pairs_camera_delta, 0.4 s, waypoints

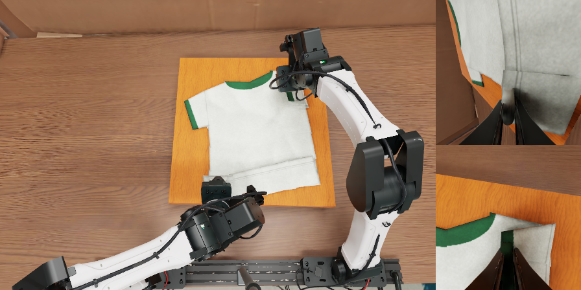R 190 -186 871, -13 -17 98, 98 -14 11, 11. L -1 92 770, 2 -47 88, 3 88 47, 11. Camera 888, -4 -33 -94

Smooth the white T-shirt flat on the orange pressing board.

R: position x=+19 y=-7 z=-20 rotation rx=-4.7 ry=-14.3 rz=+5.5 grip=-11 | L: position x=+8 y=-6 z=+6 rotation rx=-6.6 ry=+0.2 rz=+0.3 grip=+22
